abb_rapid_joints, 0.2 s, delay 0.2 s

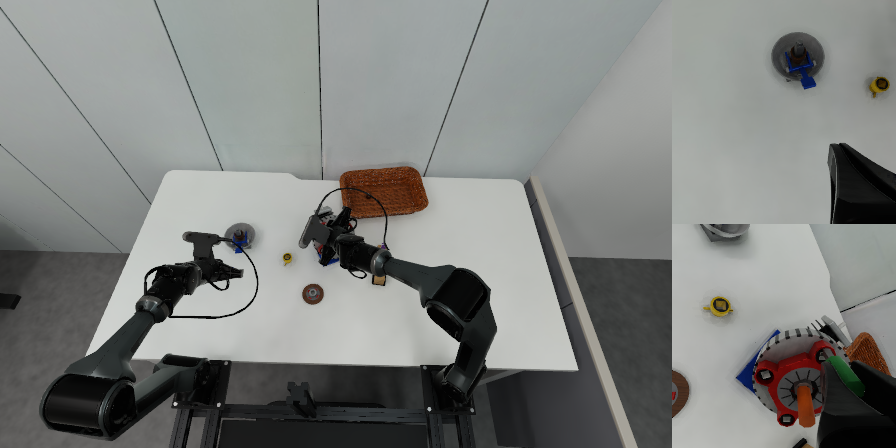R joints 48 106 -69 -63 25 26, 377 5 180, 65 29 -70, 75 -38 54, 18. L joints -5 64 -30 0 27 -2, 260 287 173, 50 -4 -86, -8 -100 -1, 0. Camera -117 -13 1014, 52 -1 -85, 2 -100 2
T_ROB_R: MoveAbsJ [48.5,106.3,-69.3,-63.5,24.9,25.8], vmax, fine, tool0;
T_ROB_R: g_MoveTo 17.6;
T_ROB_L: MoveAbsJ [-5.3,63.7,-30.1,0.0,27.4,-1.9], vmax, fine, tool0;
T_ROB_L: g_MoveTo 0.0;

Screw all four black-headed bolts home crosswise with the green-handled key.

T_ROB_R: MoveAbsJ [49.8,102.4,-65.8,-64.7,24.9,0.3], vmax, fine, tool0;
T_ROB_R: g_MoveTo 0.0;
